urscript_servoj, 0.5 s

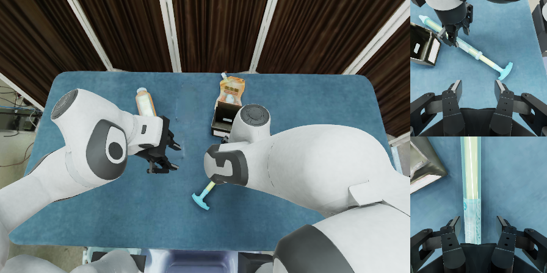R joints 23 12 -4 -150 8 160 2, 403 -118 46, -4 2 -100, -59 -81 0, 52. L joints -21 -26 6 -161 -40 136 59, 342 76 220, -1 -49 -87, -100 1 0, 48. Camera 154 -31 871, 37 3 -93, 7 -100 -1
servoj([0.3959, 0.2061, -0.0753, -2.6200, 0.1374, 2.7941, 0.0402]) # right
rq_move(99) # right
servoj([-0.3614, -0.4454, 0.1082, -2.8115, -0.6899, 2.3780, 1.0355]) # left
rq_move(110) # left

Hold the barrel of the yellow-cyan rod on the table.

servoj([0.3823, 0.2863, -0.0534, -2.5805, 0.1510, 2.8442, 0.0327]) # right
servoj([-0.3631, -0.4454, 0.1082, -2.8115, -0.6899, 2.3797, 1.0355]) # left
